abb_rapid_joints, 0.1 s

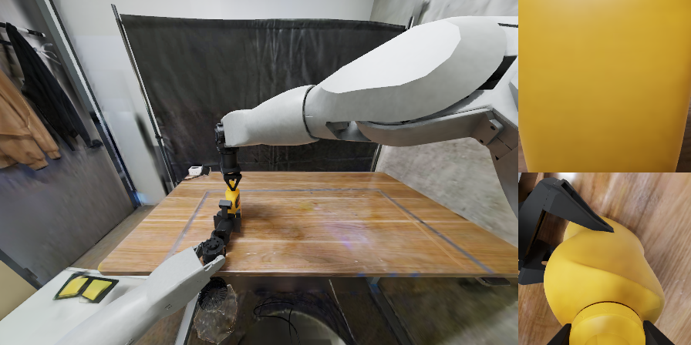R joints 53 -189 -44 59 -66 -23 74, 653 175 177, 1 1 -100, 94 35 1, 40. L joints 24 49 -42 -118 56 11 -42, 645 176 56, 99 -12 -7, -12 -99 0, 47. Torso joints -450. Base. Camera 149 60 483, 90 1 -44, 1 -100 0
T_ROB_R: MoveAbsJ [52.8,-189.2,-44.4,59.5,-65.6,-23.1,73.6], vmax, fine, tool0;
T_ROB_R: g_MoveTo 39.6;
T_ROB_L: MoveAbsJ [24.2,49.4,-41.5,-117.9,55.5,11.4,-41.9], vmax, fine, tool0;
T_ROB_L: g_MoveTo 46.7;
Set_torso [-450.0];
Set_base [0.0,0.0,0.0];

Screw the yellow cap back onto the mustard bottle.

T_ROB_R: MoveAbsJ [52.9,-189.4,-44.2,59.5,-68.2,-30.3,72.9], vmax, fine, tool0;
T_ROB_R: g_MoveTo 0.0;
T_ROB_L: MoveAbsJ [23.9,49.6,-41.8,-117.6,56.5,12.4,-41.5], vmax, fine, tool0;
T_ROB_L: g_MoveTo 4.2;
